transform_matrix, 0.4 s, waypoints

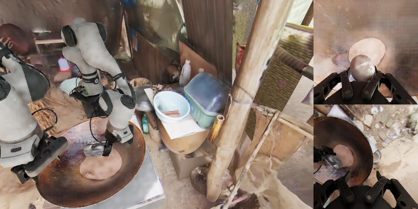R 502 -371 359, -9 0 -100, 6 -100 0, 89. L 500 -121 176, -37 -22 -90, 54 -84 -2, 75. Camera 993 -462 907, -37 68 -63, 88 48 0
right matrix: 0.994 0.061 -0.090 0.502 0.061 -0.998 -0.001 -0.371 -0.090 -0.005 -0.996 0.359; gripper: 0.089
left matrix: 0.757 0.536 -0.374 0.500 0.489 -0.844 -0.219 -0.121 -0.434 -0.017 -0.901 0.176; gripper: 0.075

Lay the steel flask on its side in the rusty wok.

right matrix: 0.993 0.067 -0.093 0.502 0.066 -0.998 -0.006 -0.371 -0.093 0.000 -0.996 0.359
left matrix: 0.751 0.527 -0.398 0.510 0.468 -0.850 -0.243 -0.144 -0.466 -0.004 -0.885 0.125; gripper: 0.035
